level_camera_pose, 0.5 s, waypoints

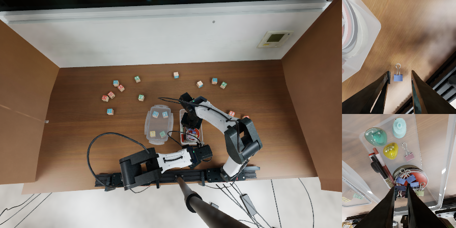R 107 845 248, -6 99 -13, 93 1 -37, 18. L 115 895 84, 14 98 10, 59 -1 -81, 38. Camera 918, 0 93 36, 100 0 0
R527711312494599487593501463018 L529724271514598510559499419038

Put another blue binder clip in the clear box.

R526712311495599487593500465004 L526726270510599508559500419038
